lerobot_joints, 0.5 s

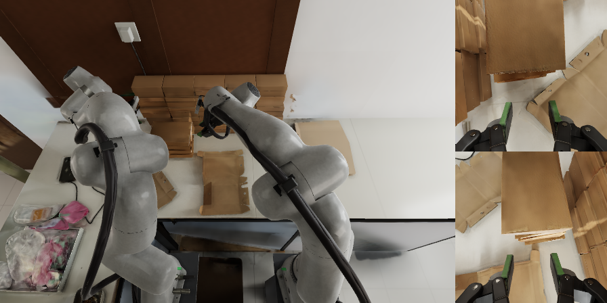R joints 59 20 -34 -109 65 131 -98, 564 138 247, 6 65 -76, 100 -7 2, 52. L joints -25 27 57 -100 -43 99 139, 582 438 246, 3 -38 -93, -100 4 -5, 51. Camera -110 -6 1099, 55 2 -84, 1 -100 -2
{"right_j1.pos": 59.2, "right_j2.pos": 19.9, "right_j3.pos": -34.0, "right_j4.pos": -108.7, "right_j5.pos": 65.1, "right_j6.pos": 130.8, "right_j7.pos": -98.4, "right_grip.pos": 57, "left_j1.pos": -25.4, "left_j2.pos": 26.9, "left_j3.pos": 57.5, "left_j4.pos": -99.8, "left_j5.pos": -42.9, "left_j6.pos": 99.4, "left_j7.pos": 139.5, "left_grip.pos": 56}

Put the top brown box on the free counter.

{"right_j1.pos": 57.8, "right_j2.pos": 19.9, "right_j3.pos": -33.0, "right_j4.pos": -108.4, "right_j5.pos": 66.2, "right_j6.pos": 130.1, "right_j7.pos": -100.2, "right_grip.pos": 57, "left_j1.pos": -24.5, "left_j2.pos": 27.3, "left_j3.pos": 56.8, "left_j4.pos": -98.7, "left_j5.pos": -43.5, "left_j6.pos": 98.3, "left_j7.pos": 139.9, "left_grip.pos": 56}
